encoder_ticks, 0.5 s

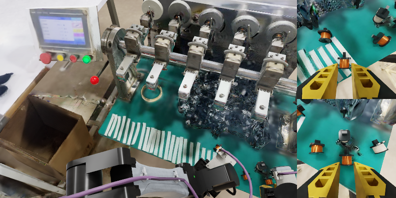R joints 47 43 9 -24 21 25, 171 -214 16, 61 12 -78, 26 -96 5, 25. L joints -69 103 49 -3 -18 -26, 193 -42 13, 47 -37 -80, -61 -79 1, 24. Camera -1 81 754, 50 18 -85, 19 -98 -9
2582,2532,2153,1778,2291,2328,25,1268,3224,2609,2014,1844,1757,24

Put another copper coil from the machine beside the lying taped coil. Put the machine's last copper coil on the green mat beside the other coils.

2582,2522,2133,1811,2266,2328,0,1269,3239,2610,2032,1817,1741,0
